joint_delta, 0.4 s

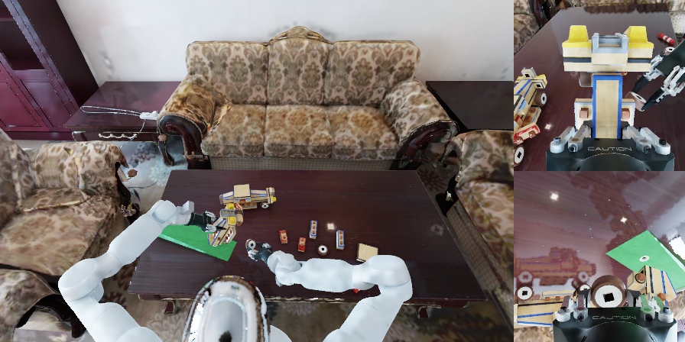R joints 15 49 -83 105 -85 -6 -28, 539 16 132, 65 54 -53, -53 83 19, 52. L joints -18 -36 57 -76 -47 9 53, 587 142 223, 22 -73 -64, -98 -19 -11, 31. Camera -81 -59 1262, 70 4 -71, 3 -100 -3

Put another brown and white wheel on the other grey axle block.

R380511526558425288418459 L597550427461252654388469
